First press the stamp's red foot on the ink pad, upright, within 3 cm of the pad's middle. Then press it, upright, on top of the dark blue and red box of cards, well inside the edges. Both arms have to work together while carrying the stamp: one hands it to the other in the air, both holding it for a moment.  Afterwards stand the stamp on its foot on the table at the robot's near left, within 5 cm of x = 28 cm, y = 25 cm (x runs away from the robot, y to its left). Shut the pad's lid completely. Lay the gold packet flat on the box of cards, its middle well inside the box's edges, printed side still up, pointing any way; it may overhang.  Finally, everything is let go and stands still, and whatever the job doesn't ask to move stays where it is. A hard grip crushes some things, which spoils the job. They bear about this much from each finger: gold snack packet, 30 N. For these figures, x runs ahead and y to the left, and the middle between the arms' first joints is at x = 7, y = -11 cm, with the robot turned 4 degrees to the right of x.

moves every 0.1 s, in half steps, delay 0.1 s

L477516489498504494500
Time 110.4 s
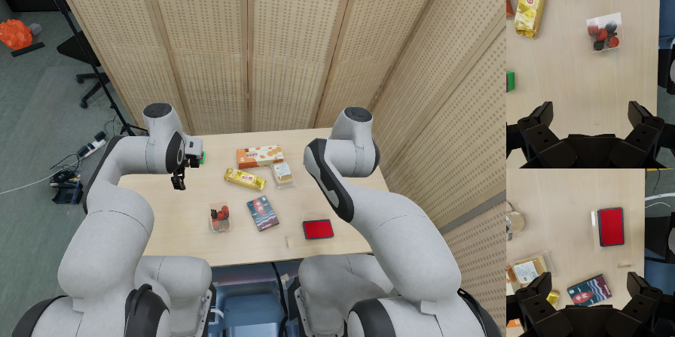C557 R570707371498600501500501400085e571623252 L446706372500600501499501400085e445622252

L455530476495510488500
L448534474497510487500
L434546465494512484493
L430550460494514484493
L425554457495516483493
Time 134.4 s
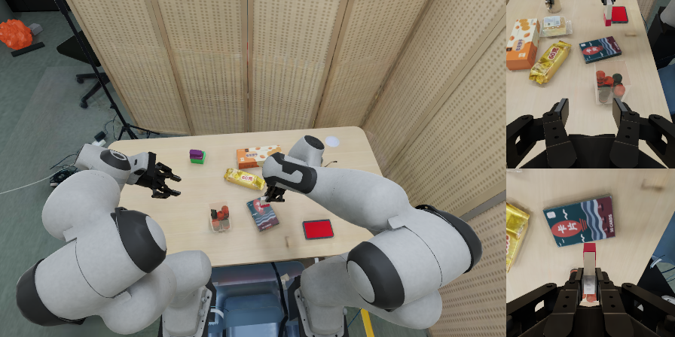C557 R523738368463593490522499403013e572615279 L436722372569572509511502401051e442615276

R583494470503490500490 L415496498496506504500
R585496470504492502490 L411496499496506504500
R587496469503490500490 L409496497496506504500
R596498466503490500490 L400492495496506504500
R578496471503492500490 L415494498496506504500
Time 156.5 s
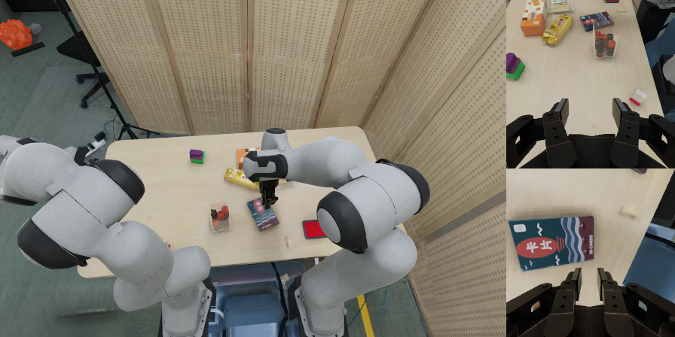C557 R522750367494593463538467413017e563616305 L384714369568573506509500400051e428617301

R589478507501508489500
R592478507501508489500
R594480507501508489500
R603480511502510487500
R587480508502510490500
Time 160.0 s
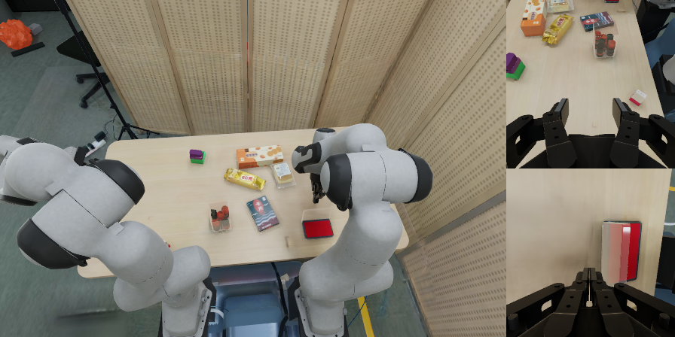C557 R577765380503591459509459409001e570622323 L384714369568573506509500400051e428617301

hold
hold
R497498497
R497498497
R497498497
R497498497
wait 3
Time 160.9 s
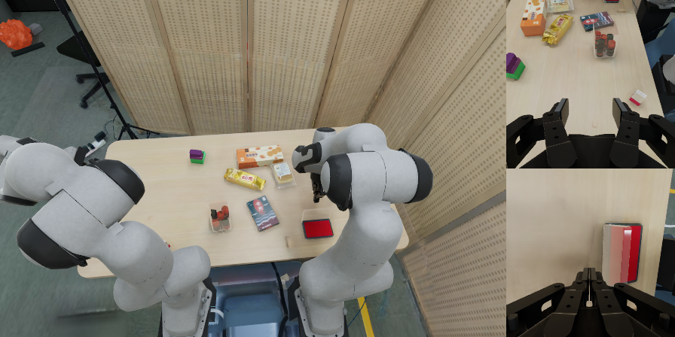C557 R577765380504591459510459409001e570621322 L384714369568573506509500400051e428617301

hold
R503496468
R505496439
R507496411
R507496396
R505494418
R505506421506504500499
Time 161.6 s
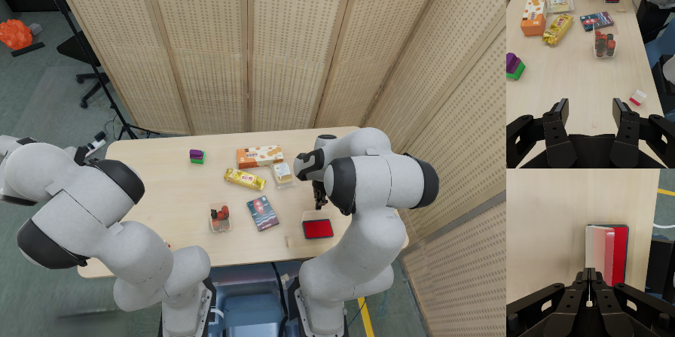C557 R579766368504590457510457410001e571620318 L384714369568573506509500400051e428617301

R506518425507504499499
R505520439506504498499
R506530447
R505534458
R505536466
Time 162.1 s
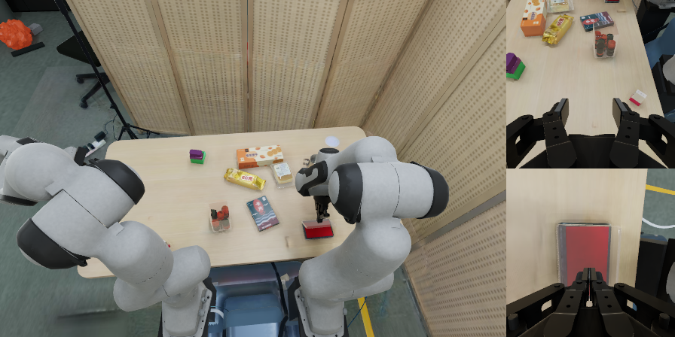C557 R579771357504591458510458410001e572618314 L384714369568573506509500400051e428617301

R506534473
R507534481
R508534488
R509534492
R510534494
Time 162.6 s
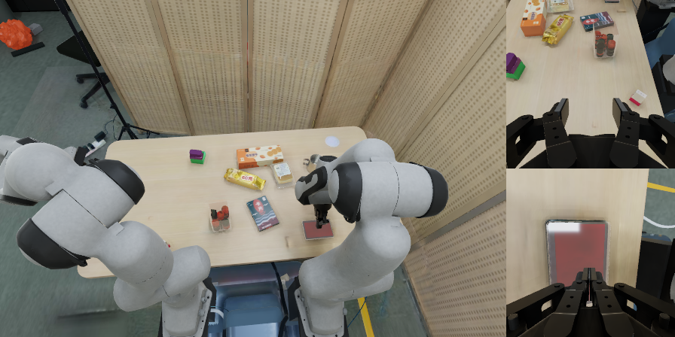C557 R579775354504591460511460409001e572618315 L384714369568573506509500400051e428617301

R509534495
R509532495
R509532495
R509528498
R507522499
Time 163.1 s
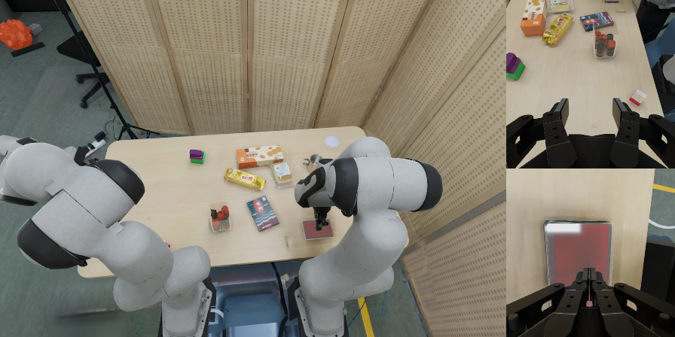C557 R579778353504591460511459409001e571619318 L384714369568573506509500400051e428617301

R507520499
R507520499
R507520499
R507520499
R507520499
R507520499
R507520499
R507520499
R507520499
R507520499
R507520499
R507520499
R507484499500504500514
R507448499500504500505
R501400504500504500512
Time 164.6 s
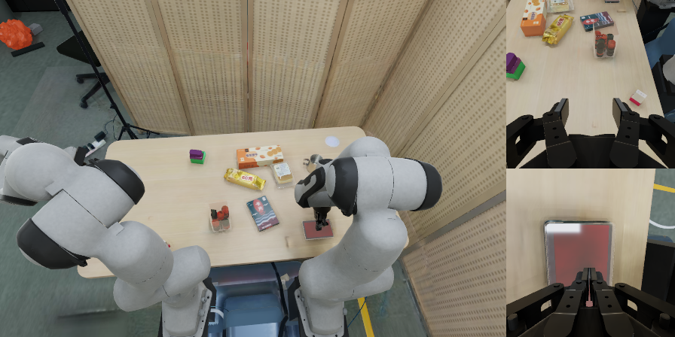C557 R579777353504591459510459409014e572619315 L384714369568573506509500400051e428617301

R494360511503504500500
R461352537510510499518
R428360558516514497511
R408402562517514498517
R396444560513514499508
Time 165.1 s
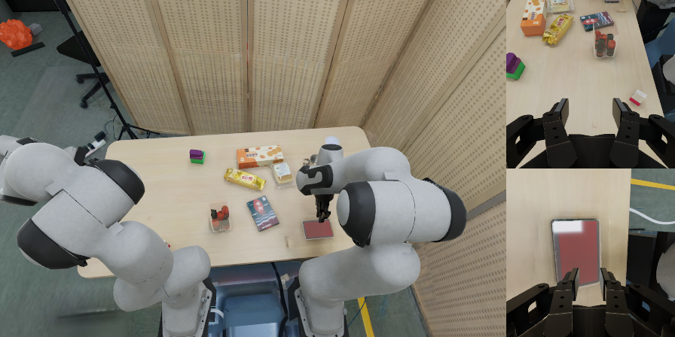C557 R576759359504593463506462407026e573615301 L384714369568573506509500400051e428617301

R397474556510514502506
R422492539504514502500
R426498544505514503508
R424502553507516502509
R415504561507516502507
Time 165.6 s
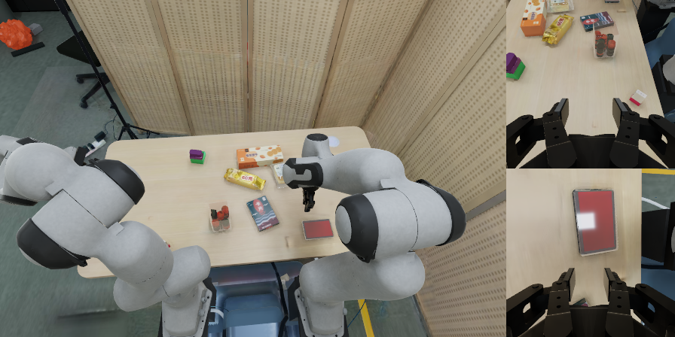C557 R561753369503596471499471404041e570615298 L384714369568573506509500400051e428617301

R426504552505512503500
R420506555505512503508
R417506557505514503508
R410504564507516502507
R423504552505514503500
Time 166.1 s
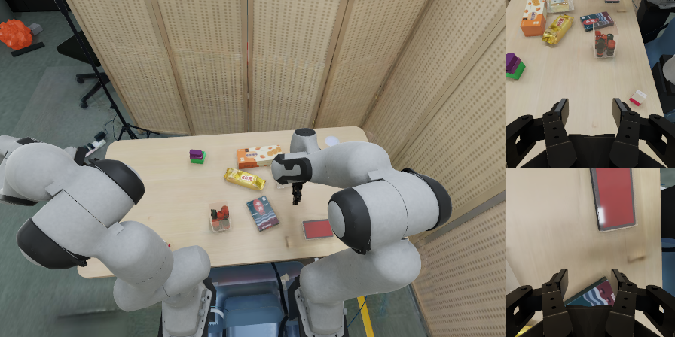C557 R549753378502597477492477403049e567615303 L384714369568573506509500400051e428617301

R419504553505514503508
R416504556507514502508
R410502564508516503507
R420502552505514503500
R419504553505514503508
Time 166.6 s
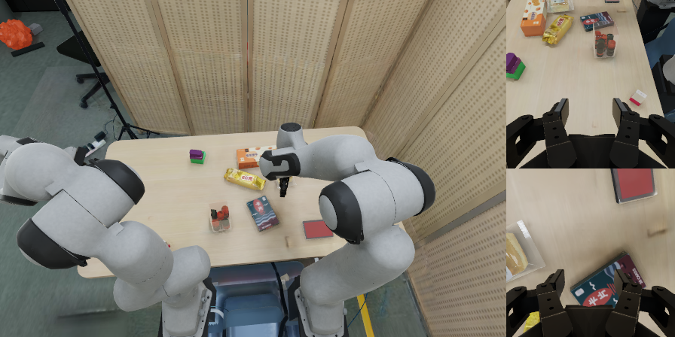C557 R537753388501599483486484402057e564617309 L384714369568573506509500400051e428617301

R416504556505514503508
R410502564508516503507
R423502552505512503500
R420504555507512502509
R419504556507514502508
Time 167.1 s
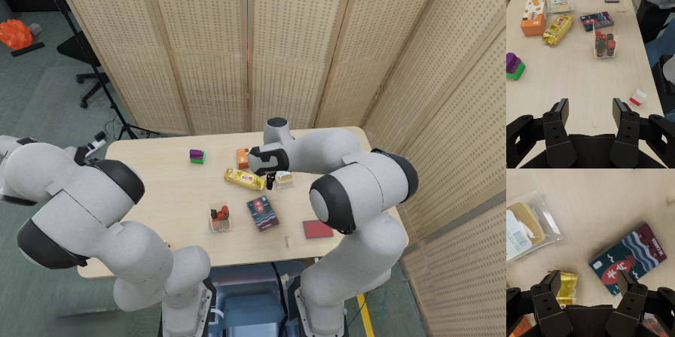C557 R526753396500599488479488403066e561619315 L384714369568573506509500400051e428617301

R412502564508514501507
R426502552507510499500
R427502554507510499508
R432502552509510498508
R434502553509510498506
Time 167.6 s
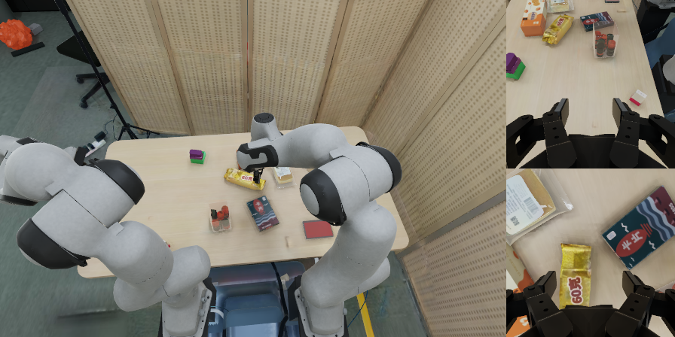C557 R514753405499600493473493404078e556622321 L384714369568573506509500400051e428617301

R439502549507510499500
R446502542507508499500
R461502532504506499500
R467500526
R470498524503504497500
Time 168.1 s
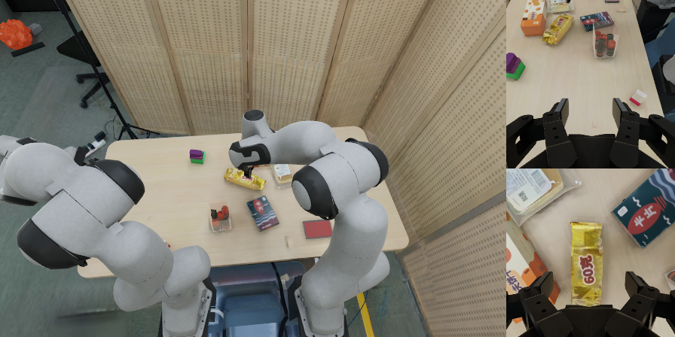C557 R506753411499600497468497405081e553625326 L384714369568573506509500400051e428617301

R470498524
R470498521503504497500
R469498519
R471498518503504497500
R473498518
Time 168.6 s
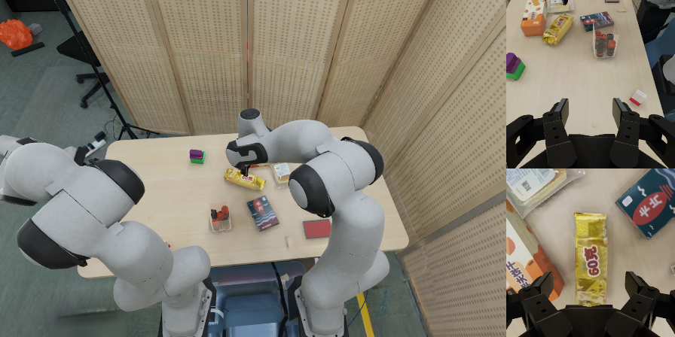C557 R503753414499600499467499406081e552626327 L384714369568573506509500400051e428617301

R479498513
R484498512
R488498508
R490496506
R490496506
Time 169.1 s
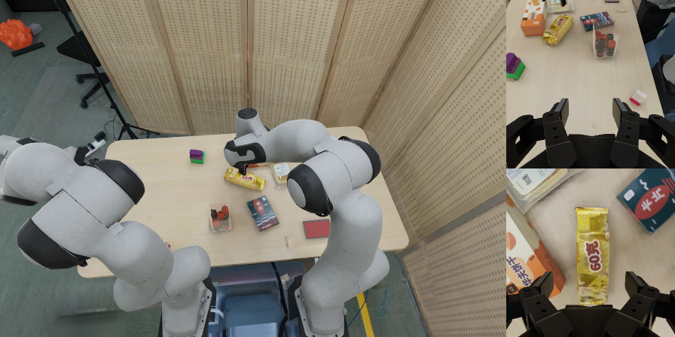C557 R501753415499600499466499406081e551627328 L384714369568573506509500400051e428617301

R490496506
R491498505
R496498504
hold
hold
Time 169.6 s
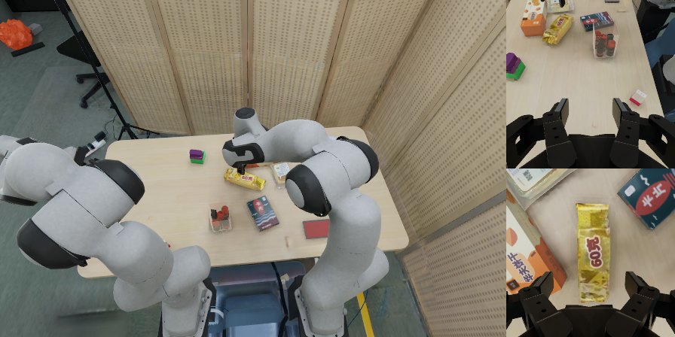C557 R500753416500600500466500406081e550628329 L384714369568573506509500400051e428617301

hold
hold
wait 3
R497524497
R495548497
R492572497501498501500
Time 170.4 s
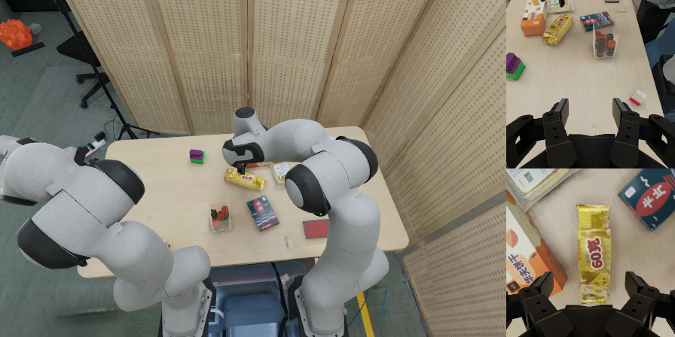C557 R500754416501600499466500406081e549628329 L384714369568573506509500400051e428617301

R489588499
R489596499503496503500
R490594498
R493580501
R493566504
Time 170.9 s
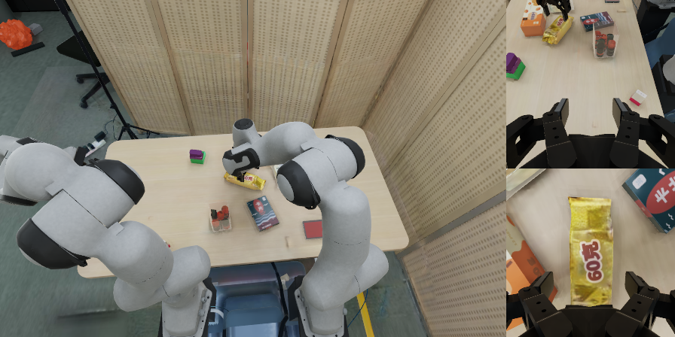C557 R499769415501600498467499406081e546634336 L384714369568573506509500400051e428617301

R494548505
R495536510
R495520510
R496508511
R495502510504498502478
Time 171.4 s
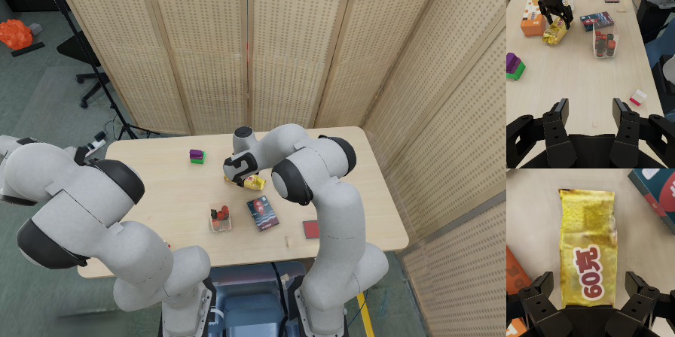C557 R499778414501600498467498406081e543638340 L384714369568573506509500400051e428617301

R495498510504498502478
R497500508504498502480
R498500507
R498502507
R500502503
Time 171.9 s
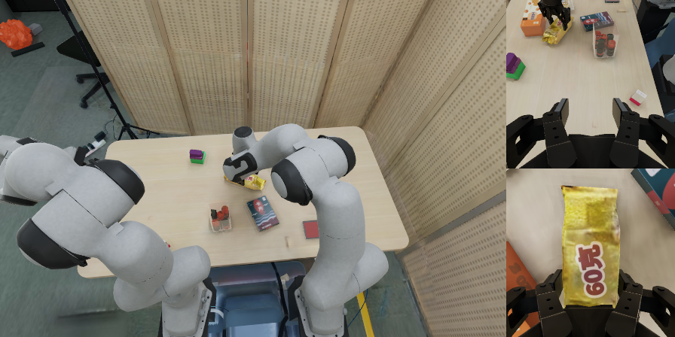C557 R498777415500600499468499405059e543638340 L384714369568573506509500400051e428617301

hold
hold
hold
hold
hold
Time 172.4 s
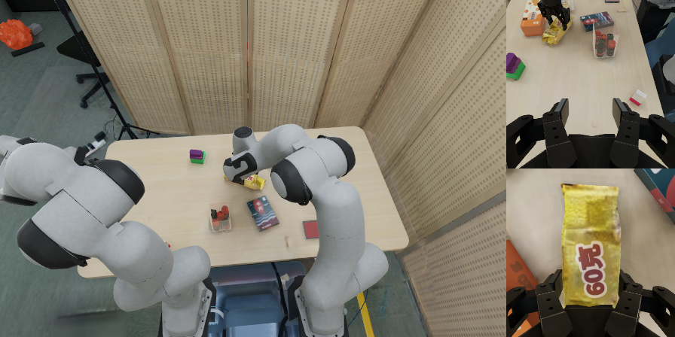C557 R498778415500600500468500405058e543639340 L384714369568573506509500400051e428617301

R501500499500500500494
R501500499500500500494
R501500499500500500495
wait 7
R500472497
R500446497
R500414497
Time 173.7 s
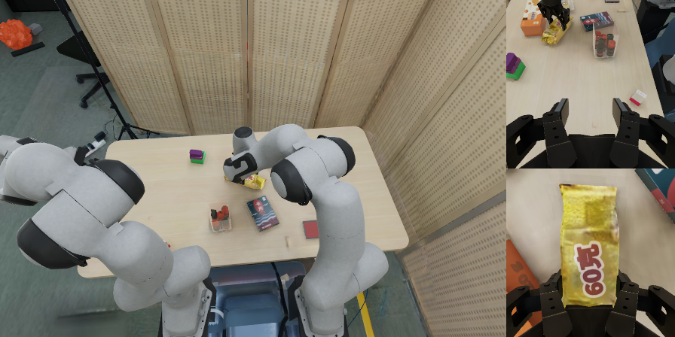C557 R498778416500600500468500405053e543638339 L384714369568573506509500400051e428617301

R502384496
R503382495
R503392492
R504424489
R504456486
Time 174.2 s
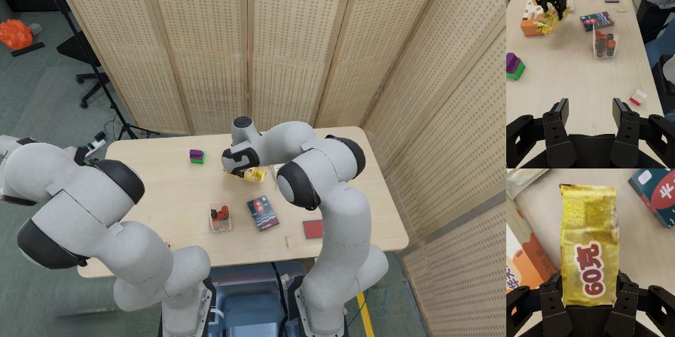C557 R498763417500600501468501405053e546633334 L384714369568573506509500400051e428617301

R504478483
R502486485
R501486486
R499482490
R499482493
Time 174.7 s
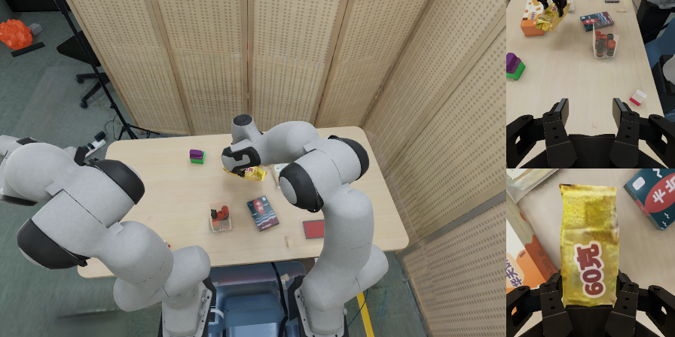C557 R498761416501600501469501405053e547631332 L384714369568573506509500400051e428617301

R499486496
R499492496
hold
R499504499
R500506500
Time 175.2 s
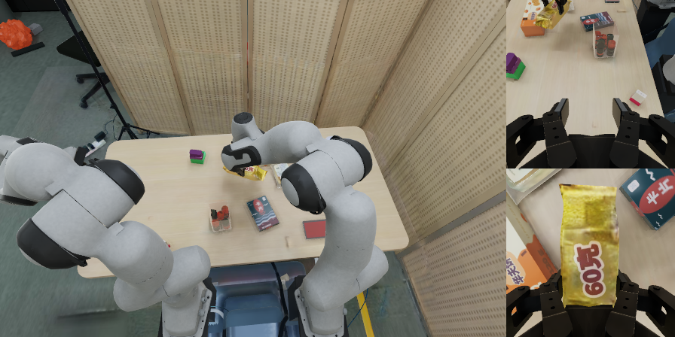C557 R498758415500600500468500405053e548630331 L384714369568573506509500400051e428617301

R499504501
R497502503
R498502504
R498502504
R498502504
R498502504
R498502504
R510502478
R523502450
R526502445
R534496427
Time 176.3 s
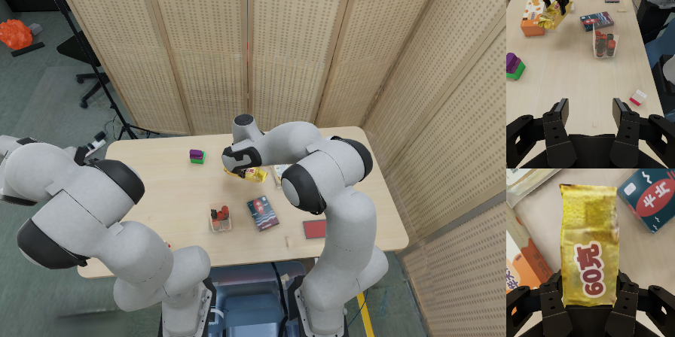C557 R500760412501600499468499405053e548629330 L384714369568573506509500400051e428617301

R541490416
R546486406
R536486426
R536486423
R536486420
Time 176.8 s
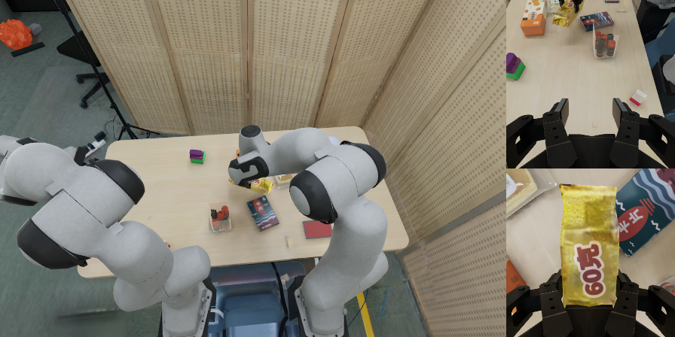C557 R507760398501600499468499405053e552623322 L384714369568573506509500400051e428617301

R540488412
R531490430
R534490427
R536492423
R540494412
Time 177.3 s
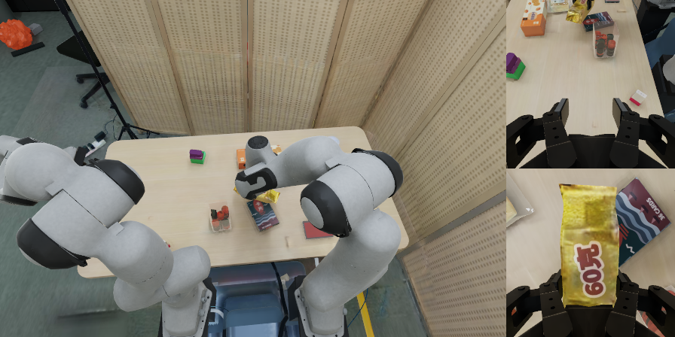C557 R513760386501600498468499405053e556619314 L384714369568573506509500400051e428617301

R538518416
R533540423
R523542442
R511552464
R501558483
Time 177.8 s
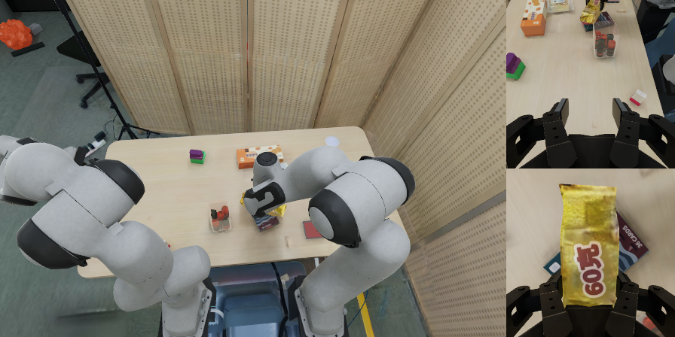C557 R519766373500600499469499405053e558618310 L384714369568573506509500400051e428617301

R495554497
R490554501
R491542502
R490528504
R490516506500502500526
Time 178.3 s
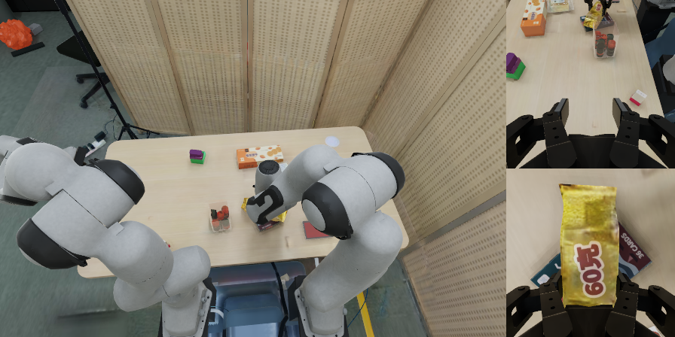C557 R520773372500600499469499405053e556619314 L384714369568573506509500400051e428617301

R488510508501500499526
R490508509501500499524
R488508508501502499510
R491510505
R493510504
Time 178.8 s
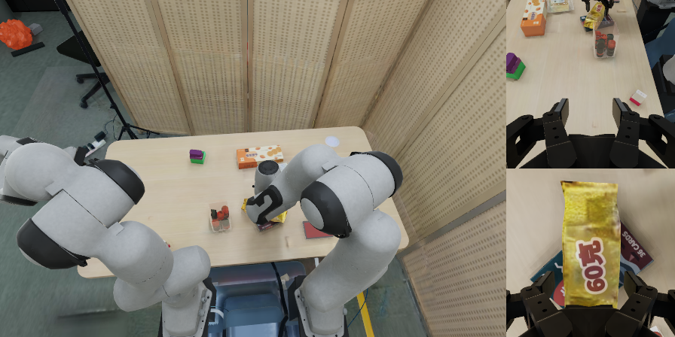C557 R519773373500600500468500405079e555620315 L384714369568573506509500400051e428617301

R496510501
R499506501
hold
hold
hold
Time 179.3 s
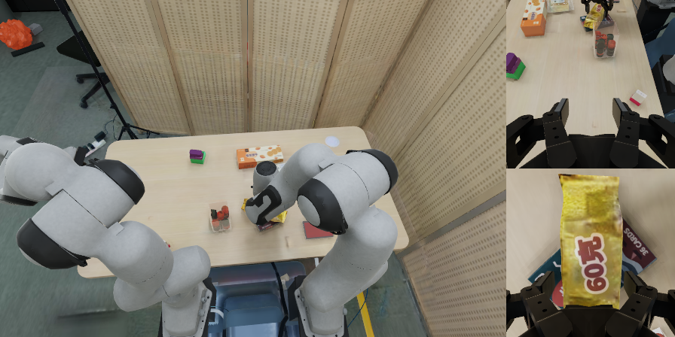C557 R518775373501600500468500405079e554621316 L384714369568573506509500400051e428617301

R503464500
R503432500
R503388497
R506350495
R508326491
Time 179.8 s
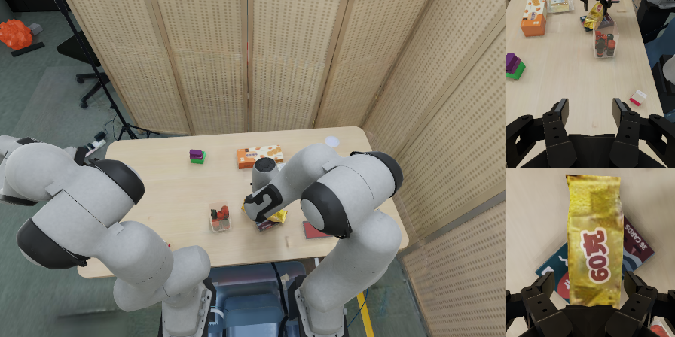C557 R518769374501600500468500405079e557619312 L384714369568573506509500400051e428617301

R510320484
R510348478
R509382476
R507430475497498505500
R506466476494498505500
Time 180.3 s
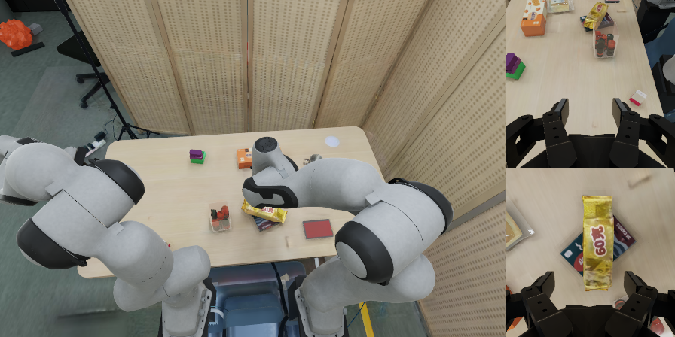C557 R518741376502600503467503406079e568614291 L384714369568573506509500400051e428617301

R503488476494498505500
R504494478493498504500
R504494478493498504500
R504494478493498504500
R503494482496498504500
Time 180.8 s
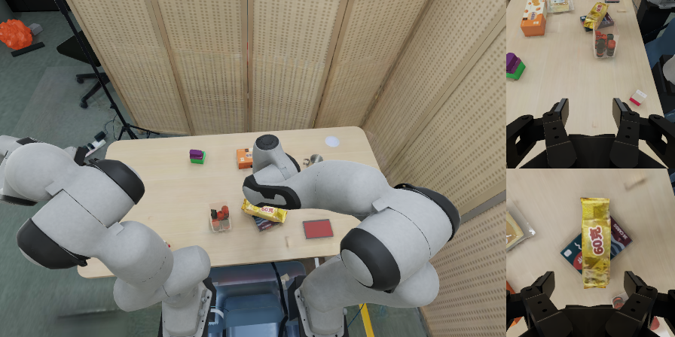C557 R518740375502600501467502405079e569614289 L384714369568573506509500400051e428617301

R504492489
R503492492
R505494493
R503496495
R503500497
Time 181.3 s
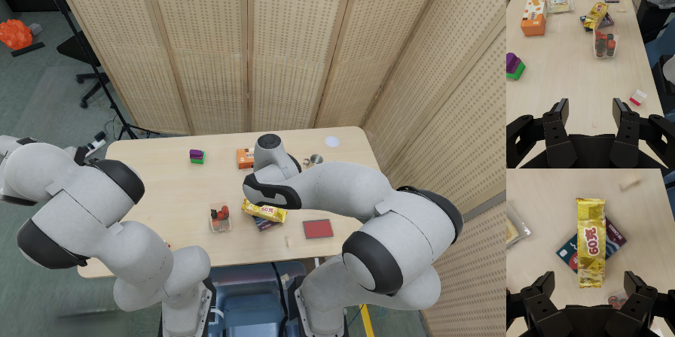C557 R518739373500600500468500405079e570614287 L384714369568573506509500400051e428617301

hold
hold
hold
hold
hold
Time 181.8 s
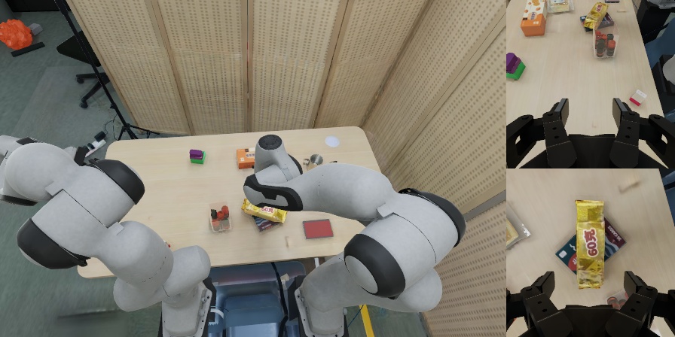C557 R519739373500600500468500405079e571614286 L384714369568573506509500400051e428617301

hold
hold
hold
hold
hold
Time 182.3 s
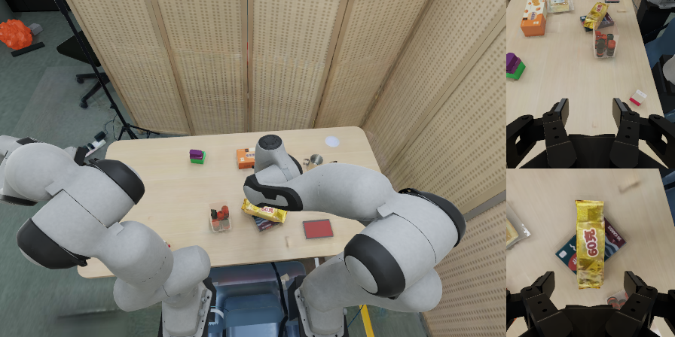C557 R519739373500600500468500405079e571614286 L384714369568573506509500400051e428617301

hold
hold
hold
hold
hold
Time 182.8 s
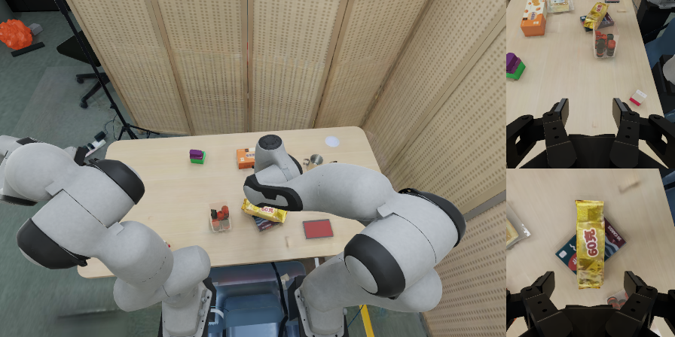C557 R519739373500600500468500405079e571614286 L384714369568573506509500400051e428617301

done
